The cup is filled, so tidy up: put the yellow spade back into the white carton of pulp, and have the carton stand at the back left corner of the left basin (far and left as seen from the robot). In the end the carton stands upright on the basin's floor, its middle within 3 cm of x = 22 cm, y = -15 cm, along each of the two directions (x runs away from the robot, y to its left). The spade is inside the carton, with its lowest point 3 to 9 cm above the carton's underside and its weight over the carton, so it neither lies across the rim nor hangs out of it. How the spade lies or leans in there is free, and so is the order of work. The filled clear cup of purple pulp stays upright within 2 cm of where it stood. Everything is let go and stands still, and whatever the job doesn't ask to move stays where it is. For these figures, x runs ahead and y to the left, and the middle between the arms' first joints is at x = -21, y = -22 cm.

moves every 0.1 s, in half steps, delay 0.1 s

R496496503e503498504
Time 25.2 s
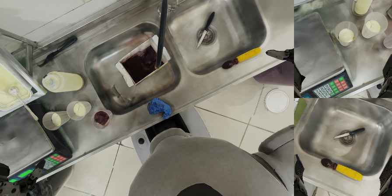C595 R597633290441559554566498575121e631634189 L397631191493561579600500509121e456631103

R485484508502496501500e512492512
R466470515504492502500e525484527
R448456520504488502500e535474542
R431446520504482500500e545464555
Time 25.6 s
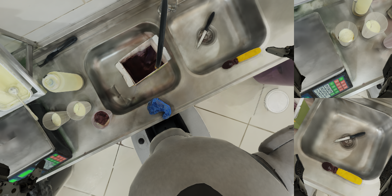C595 R593629292439558554564498576121e634632192 L397631191493561579600500509121e456631103

R413440518505480498500e547454567
R398438513503478499500e547444578
R385440504501474498500e543434590
R376446495502474496500e537426598
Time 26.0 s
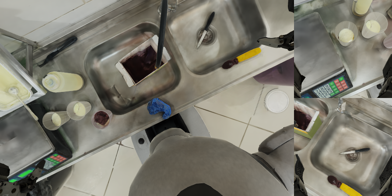C595 R575616296431556546554497584121e643623206 L397631191493561579600500509121e456631103

R367454485500474496500e526420602
R363464471498472495500e515414607
R362476460497472492500e503410608
R367488449496474489500e489410606
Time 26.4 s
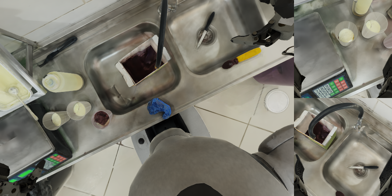C595 R545606292425558532537498593121e647605228 L397631191493561579600500509121e456631103

R376500440494476488500e476412600
R386510436494478488500e466416593
R399520433495480487500e457422584
R413526431495482487500e451430574
